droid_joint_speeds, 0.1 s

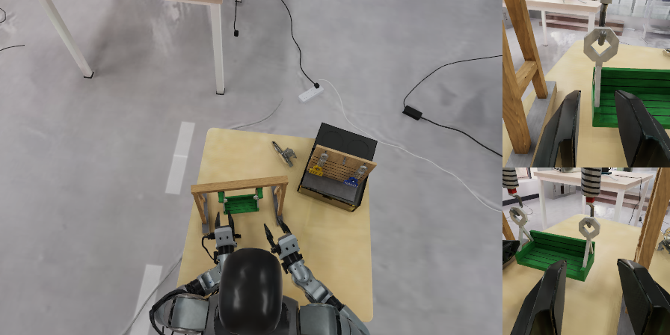R joints -5 -38 36 -29 22 -2 -14, 261 -47 120, 86 50 -6, 51 -86 0, 37. L joints -14 32 -49 -15 -22 -9 62, 291 106 80, 98 16 -9, 16 -99 3, 26. Camera 9 22 1073, 42 1 -91, 7 -100 2

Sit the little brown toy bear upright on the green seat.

[0.00, 0.00, 0.00, 0.00, 0.00, 0.00, 0.00, 0.55, 0.06, 0.01, -0.03, -0.08, 0.04, 0.01, 0.04, 0.68]
